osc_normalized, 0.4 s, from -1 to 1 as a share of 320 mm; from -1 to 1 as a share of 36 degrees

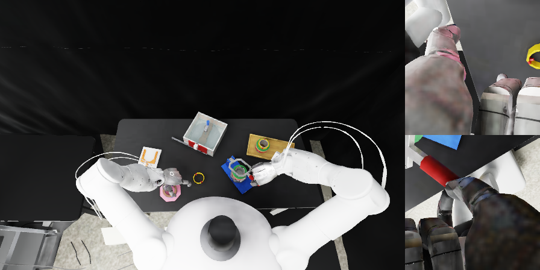R 301 -206 204, 16 10 -98, 27 -96 -5, 0, tips -33 -97 186, -33 -100 187, -18 -80 94, 2 -80 88, 23 -81 82. L 281 176 96, -21 -16 -97, 60 -80 0, 76, tips -51 59 197, -50 147 197, -17 77 97, 3 78 92, 24 78 85. Camera 8 50 1295, 45 1 -90, 0 -100 -1

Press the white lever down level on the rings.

[-0.032, -0.023, -0.067, -0.017, 0.073, -0.018, 1.00, 0.000, 0.000, 0.000, 0.000, 0.000, 0.000, 0.000, 0.000, 0.000, 0.000, 0.000, 0.000, 0.000, 0.000, 0.000, 0.000, 0.000, 0.000, 0.000, 0.000, 0.000, -0.64, 0.000, 0.000, 0.000, 0.000, 0.000, 0.000, 0.000, 0.000, 0.000, 0.000, 0.000, 0.000, 0.000, 0.000, 0.000]
